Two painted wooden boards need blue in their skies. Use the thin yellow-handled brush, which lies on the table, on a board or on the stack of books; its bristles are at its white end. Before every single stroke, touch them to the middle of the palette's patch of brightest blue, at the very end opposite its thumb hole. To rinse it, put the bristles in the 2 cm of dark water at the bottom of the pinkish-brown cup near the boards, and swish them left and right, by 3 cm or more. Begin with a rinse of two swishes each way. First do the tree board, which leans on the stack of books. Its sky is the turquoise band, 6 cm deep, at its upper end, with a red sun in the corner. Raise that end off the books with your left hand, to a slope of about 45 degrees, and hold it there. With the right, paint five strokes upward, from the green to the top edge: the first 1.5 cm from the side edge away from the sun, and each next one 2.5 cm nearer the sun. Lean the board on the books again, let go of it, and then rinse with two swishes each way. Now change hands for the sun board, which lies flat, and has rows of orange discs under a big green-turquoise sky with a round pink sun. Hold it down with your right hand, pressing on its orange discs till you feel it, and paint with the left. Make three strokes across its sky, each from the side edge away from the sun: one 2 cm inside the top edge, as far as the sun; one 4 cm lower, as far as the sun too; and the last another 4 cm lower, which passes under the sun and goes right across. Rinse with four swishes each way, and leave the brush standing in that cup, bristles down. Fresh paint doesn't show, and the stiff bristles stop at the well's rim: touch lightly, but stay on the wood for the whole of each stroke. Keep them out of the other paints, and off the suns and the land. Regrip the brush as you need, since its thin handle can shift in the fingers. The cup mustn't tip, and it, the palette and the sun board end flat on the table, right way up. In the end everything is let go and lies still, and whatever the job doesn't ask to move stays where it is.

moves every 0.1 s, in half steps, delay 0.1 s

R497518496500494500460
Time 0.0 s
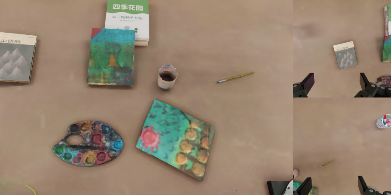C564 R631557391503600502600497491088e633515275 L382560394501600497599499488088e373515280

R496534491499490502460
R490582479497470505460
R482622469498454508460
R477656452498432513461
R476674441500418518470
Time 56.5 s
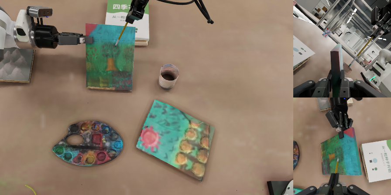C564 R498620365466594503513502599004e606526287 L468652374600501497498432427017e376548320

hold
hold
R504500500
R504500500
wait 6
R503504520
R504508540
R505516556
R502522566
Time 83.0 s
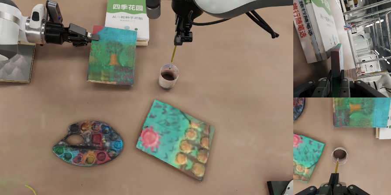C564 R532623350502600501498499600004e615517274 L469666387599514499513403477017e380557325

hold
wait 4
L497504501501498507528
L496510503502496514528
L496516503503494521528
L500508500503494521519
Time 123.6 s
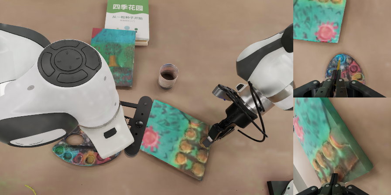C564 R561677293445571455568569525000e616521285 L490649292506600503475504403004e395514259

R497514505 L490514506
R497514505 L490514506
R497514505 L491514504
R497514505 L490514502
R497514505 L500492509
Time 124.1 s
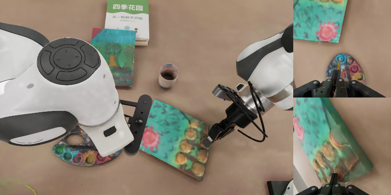C564 R561677293445571455568569525000e616521285 L490649292506600503476504403004e395514259

R497514505 L508470515
R497514505 L545452534506500501496
R497514505 L582434550514500498496
R497514505 L614440558531502496496
R497514505 L629456559543502495496
R497514505 L637482553553502493496
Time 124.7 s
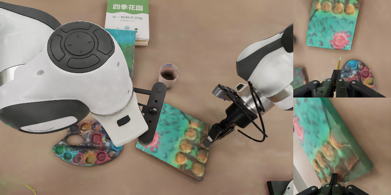C564 R561677293445571455568569525000e616521285 L500641300510599512474514404004e397515260

R497514505 L646502547557500489496
R497514505 L653516548561500486496
R497514505 L657524557559500485496
R497514505 L652526563552500486496
R497514505 L649524569547498488496
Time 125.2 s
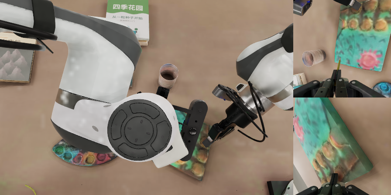C564 R561677293445571455568569525000e616521285 L522644307517588544473547416004e413523260

R497514505 L626524561535498489496
R497514505 L604524551527496491496
R497514505 L565508522519496494496
R497514505 L538492497514496494496
R497514505 L517476480512496495496
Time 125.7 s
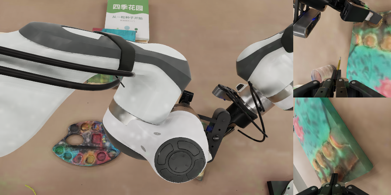C564 R561677293445571455568569525000e616521285 L538653313520581555474559423004e429535260

R497514505 L506466471512496495496
R497514505 L497464471511496496496
R497514505 L489464474511496496496
R497514505 L481464475510494498496
R497514505 L476462477510494498496
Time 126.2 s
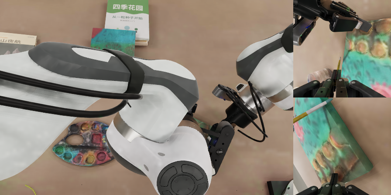C564 R561677293445571455568569525000e616521285 L540654307521580556474560424004e430535257

R497514505 L479460485508494497496
R497514505 L483460494508496497496
R497514505 L486462502508496497496
R497514505 L487464504508496497496
R497514505 L487466504508494497496
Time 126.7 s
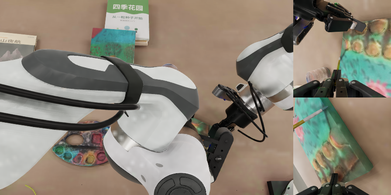C564 R561677293445571455568569525000e616521285 L538654304521580556474560425004e429534256

R497514505 L489466504508494497496
R497514505 L490468502508496497496
R497514505 L495476502505498498496
R497514505 L495486502
R497514505 L496498503
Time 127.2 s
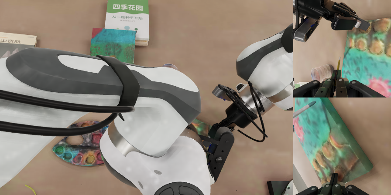C564 R561677293445571455568569525000e616521285 L537649304521578559476563426004e427532255

R497514505 L498504504
R497514505 L501506503
R497514505 L504504500
R497514505 L507504499
R497514505 L507504499
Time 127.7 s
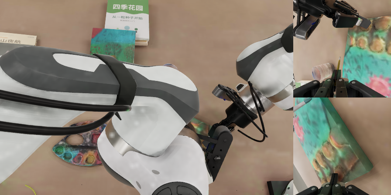C564 R561677293445571455568569525000e616521285 L536649304520578560476563426004e427532254

R497514505 L507504499
R497514505 L507504499
R497514505 L507504499
R497514505 L507504499
R497514505 L522520491
R497514505 L536538482501502498496
R497514505 L529554479
R497514505 L518562478
R497514505 L502544483
R497514505 L493520487
R497514505 L480510477
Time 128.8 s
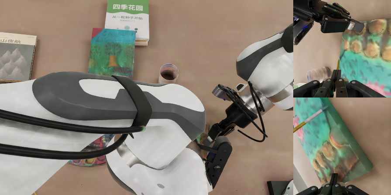C564 R561677293445571455568569525000e616521285 L538655302521576561476565428004e430536253

R497514505 L471508465
R497514505 L463506454
R497514505 L456504446
R499514506 L452502440494500499496
R501514507 L449502436493500501496
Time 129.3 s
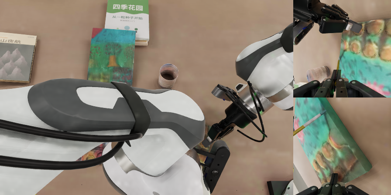C564 R560677293445570454568569525000e616521285 L537655300522575562476566429004e429535252

R502514505 L451504437495500502496
R502514505 L453504443
R502514505 L455506448
R502514505 L456506449
R502514505 L458506450
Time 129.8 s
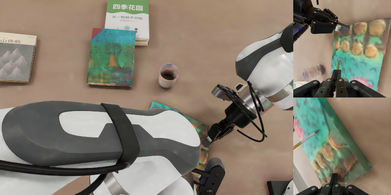C564 R560677293445570454568569525000e616521285 L533655289523576561476565428004e426532249

R502514505 L458506450
R502514505 L458506450
R502514505 L458506450
R502514505 L456506449
R502514505 L456506449
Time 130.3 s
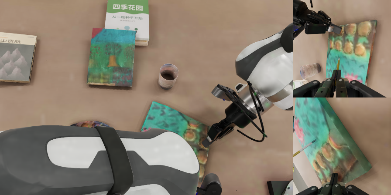C564 R560677293445570454568569525000e616521285 L531655282523576561476565428004e424530246

R502514505 L456506449
R502514505 L456506449
R502514505 L456506451
R502514505 L456506451
R502514505 L456506451
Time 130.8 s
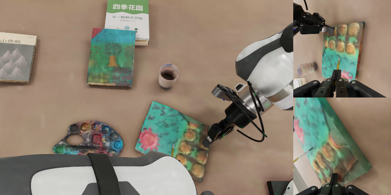C564 R560677293445570454568569525000e616521285 L528655274523576561476565428004e422529244

R502514505 L456506451496498503496
R502514505 L456506451496498503496
R502514505 L455506452496496503496
R502514505 L455508452495496502496
R502514505 L456508451494496504496
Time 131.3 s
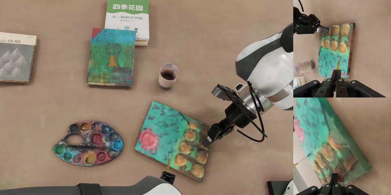C564 R560677293445570454568569525000e616521285 L524655266524575561476566429004e421528242

R502514505 L458508459494498504496
R502514505 L461508467496498504496
R502514505 L464488477496496504496
R502514505 L468466484496496504496
R502514505 L473436513494496504496
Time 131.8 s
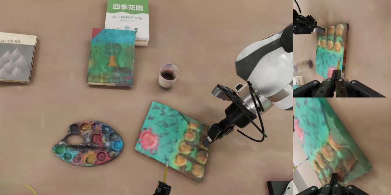C564 R560677293445570454568569525000e616521285 L522655261524575561476566428004e419526242

R502514505 L477408545493498505496
R502514505 L483390604481498506496
R502514505 L489384651470498510496
R509496509 L494392685457498510496
R514478512 L498402699449500508496
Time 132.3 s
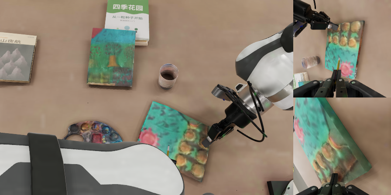C564 R560677293445570454568569525000e616521284 L523640275520581555477559422004e412521248

R548434524 L505416698447502507496
R580392536 L516426690447502507496
R611348543 L529436685447504507496
R630320539 L538448683448504510496
R641314531 L546464680451504509496
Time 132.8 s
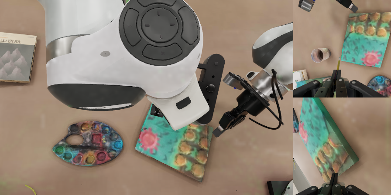C564 R570668301446571454568569526000e623517278 L521623315513596526478529407004e407520262

R644318521 L555480680454504511496
R627342510 L558506655463504506496
R611366502 L558526633471506503496
R579400495496500496500 L553538581479506501496
R556426490494498495500 L544540542487506500496
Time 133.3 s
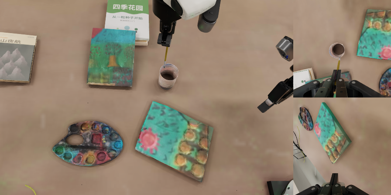C564 R594641310444570457567570526000e635511254 L524620347507600505478507403004e418531279

R535452484494496495500 L534524513489506499496
R522468480494496495500 L525506499492504498496
R515476479494496495500 L517494497493504496496
R515478479494498495500 L510488498493504496496
R514478478494498495500 L506490496493504496496
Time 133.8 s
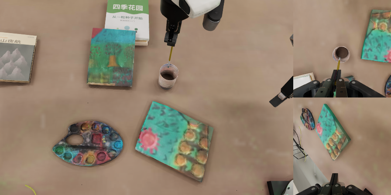C564 R597636312444571457567569526000e636511249 L528625351507600503477505403004e424539284

R514478478493498496500 L504494496492504498496
R511480483 L503496499495502497496
R507484490
R503492495
R499498497
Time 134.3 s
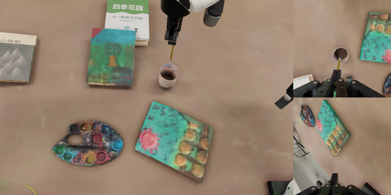C564 R599634309445570455568569524000e637511247 L529624351508600500476502403004e424539284

R497502496
R497504496
R497504496
R499504497
R499504497
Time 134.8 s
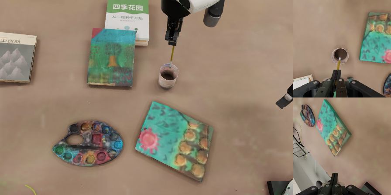C564 R599633309445570455568569525000e637512246 L529624351508600500476502403004e424539285

R500504500
R500504500
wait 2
L504530511500500504496
L509562522
L517608524
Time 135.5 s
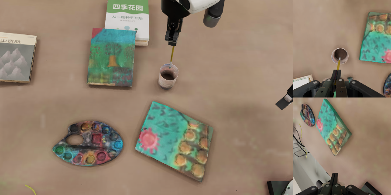C564 R599633308445570454568569524000e637512246 L529626351508600499476501403004e425540285

L527644522
L551630519
L569602515
L559558512
L543528513
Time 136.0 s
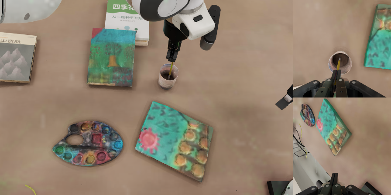C564 R599633308445570454568569524000e637512246 L533647352505600497476499403004e431551289

L525504508
L516492504
L471488492
L428490484
L414492483
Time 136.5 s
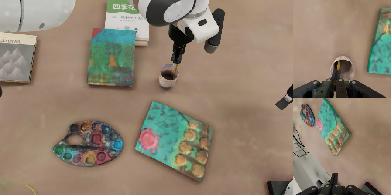C564 R599634308445570454568569524000e637512246 L536650353506600498475500403004e433555290

L410488483
L429486489
L449488494
L504496496
L554502496
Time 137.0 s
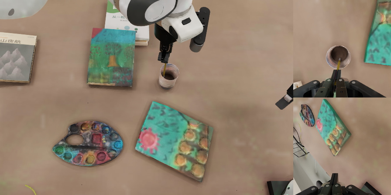C564 R599634309446570454569569524000e637512246 L527648352506600498477499403004e428547289

L571504498
L574508504
L551512506
L530510506
L474506503503498504496
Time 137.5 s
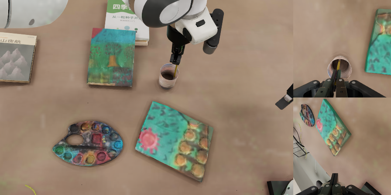C564 R599634309446570454568569524000e637512246 L536648351508600498475500403004e431552289

L427498499503498504496
L413494499
L412488496
L433486495
L455488495
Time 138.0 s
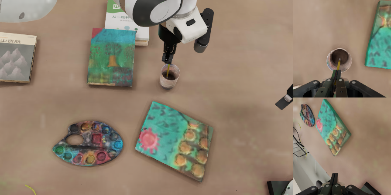C564 R599634309446570454568569525000e637512246 L529649353506600497477499403004e429549290

L509494496
L555502497
L571504498
L572508503
L551512506504498504496
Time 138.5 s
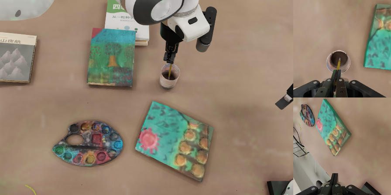C564 R599634309446570454568569525000e637512246 L532647351508600497475499403004e429549289

L530510506504498504496
L475506505504496504496
L426500501505496503496
L412494500505496503496
L410488497
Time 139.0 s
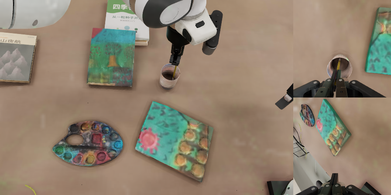C564 R599634309446570454568569525000e637512246 L534650352507600497476499403004e431553290

L430486496
L453488496
L506494496504504500496
L553500498504504500496
L569504501506504501496
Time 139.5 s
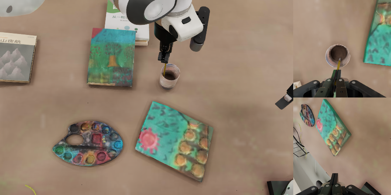C564 R599634309446570454568569525000e637512246 L527648352506600497477499403004e428547289

L572508505505502503496
L551512506
L531512505
L476506503
L426498501
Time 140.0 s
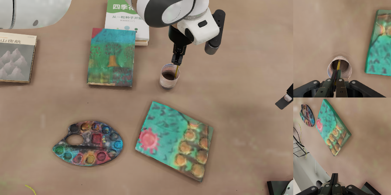C564 R599634309446570454568569525000e637512246 L537649351507600497475499403004e432553290

L412494500
L411488500
L431486494
L454488490
L501496489505502494496
